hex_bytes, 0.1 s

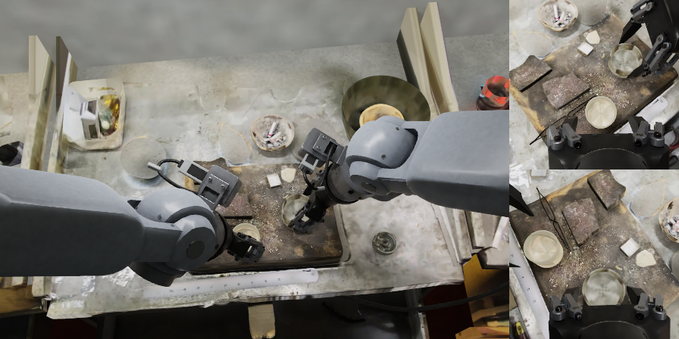R 53 803 356, -33 93 16, 43 0 90, 72. L -53 763 287, 20 93 31, 84 0 -55, 75. Camera 864, -3 87 48, 100 4 0

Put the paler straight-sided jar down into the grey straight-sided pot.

8008008008008008003188008008008008008002D0
